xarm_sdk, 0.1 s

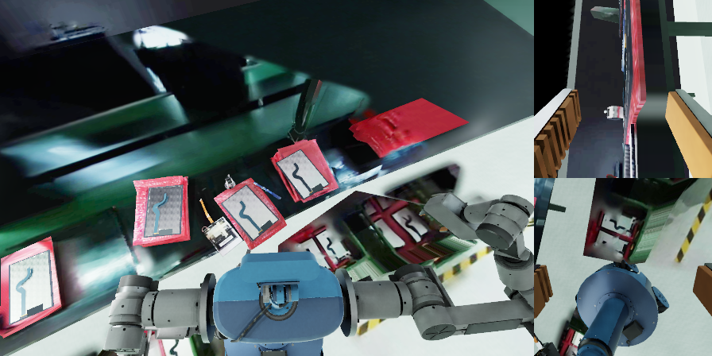R 213 -489 374, 26 2 -96, -67 -72 -19, 68. L 228 97 12, 95 -31 0, 0 0 -100, 41. Camera -81 23 1202, 49 -1 -87, -4 -100 -1
right.set_servo_cartesian([213.4, -489.0, 374.1, -168.7, -10.3, -44.8])
right.set_gripper_position(850)
left.set_servo_cartesian([228.4, 97.3, 12.3, -90.1, -0.3, -108.0])
left.set_gripper_position(517)

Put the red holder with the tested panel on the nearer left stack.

right.set_servo_cartesian([213.6, -489.1, 374.2, -168.7, -10.3, -44.8])
left.set_servo_cartesian([237.2, 94.6, 8.1, -90.2, -0.3, -108.1])
left.set_gripper_position(507)
